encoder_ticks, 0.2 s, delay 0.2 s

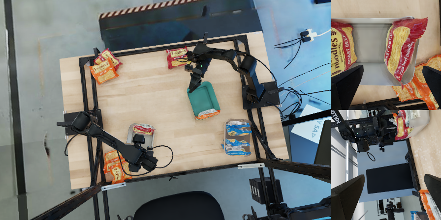R joints -38 120 79 -90 -85 -35, 63 -99 189, -82 57 -6, -2 -13 -99, 80. L joints -40 102 85 -74 0 -24, -210 216 140, 2 3 -100, -96 29 -1, 80. Camera -209 74 1448, 15 -2 -99, -15 -99 0
1612,3418,2948,1023,1076,1652,80,1596,3208,3017,1201,2050,1778,80

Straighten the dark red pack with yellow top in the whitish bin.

1612,3418,2948,1023,1076,1652,80,1628,3192,3037,1165,2049,1809,80
